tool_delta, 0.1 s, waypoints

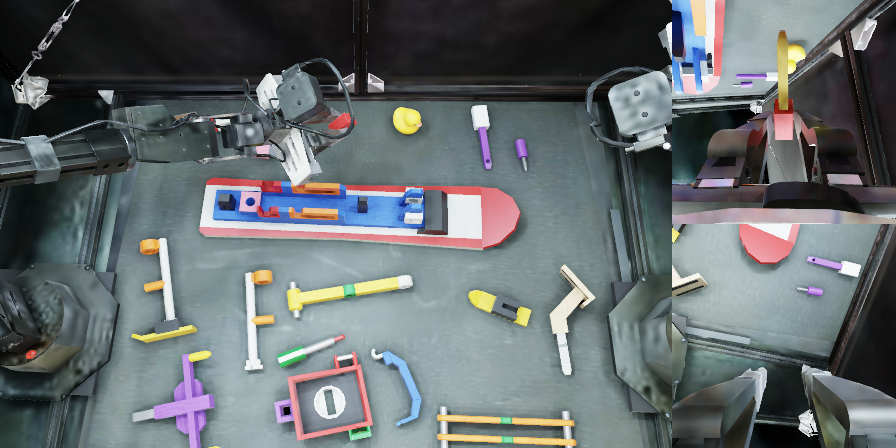R 335 562 322, -10 97 20, -26 -22 94, 24. L -23 711 416, 78 50 38, -36 -15 92, 17. Camera 849, -4 94 35, 100 4 0

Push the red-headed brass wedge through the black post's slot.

R499501502502500499500 L535544502485518479483
